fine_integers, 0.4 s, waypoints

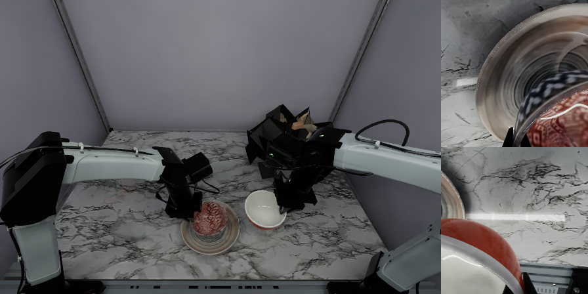R 177 -188 148, -1 14 -99, -2 -99 -14, 8. L 198 82 65, -2 -17 -98, -4 -98 17, 7. Camera -166 5 668, 77 -2 -64, 0 -100 2
17736,-18799,14803,-30003,306,214,822,19829,8213,6511,29670,-634,-256,676

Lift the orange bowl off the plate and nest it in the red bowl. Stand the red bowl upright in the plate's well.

17644,-18842,15294,-29778,261,214,0,19707,8221,5321,29674,-633,-183,0
